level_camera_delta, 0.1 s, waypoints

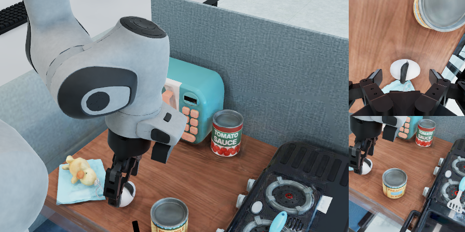R -95 572 544, -16 99 0, -28 -4 -96, 80. Camera 613, 0 60 80, 100 0 0

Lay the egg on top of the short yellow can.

R500514501503500499501
